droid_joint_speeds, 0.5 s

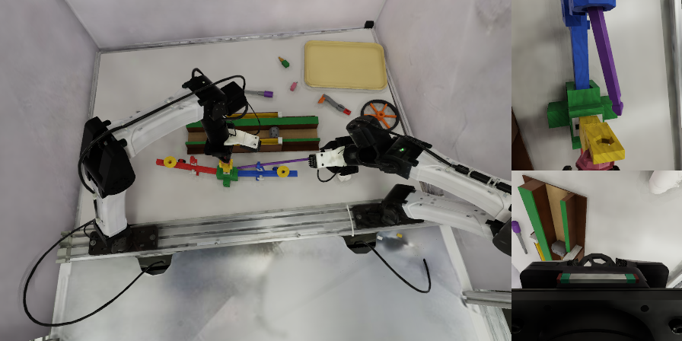R joints 41 51 30 -32 -9 -56, 171 -218 113, 34 50 -79, -91 -5 -42, 45. L joints -54 118 104 -80 15 49, 191 70 131, -25 -10 -96, -95 22 23, 22. Camera -145 5 885, 36 -2 -93, -9 -100 -2

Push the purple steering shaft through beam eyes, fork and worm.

[0.00, 0.00, 0.00, 0.00, 0.00, 0.00, 0.99, -0.06, 0.14, 0.15, -0.12, -0.10, -0.08, 0.81]
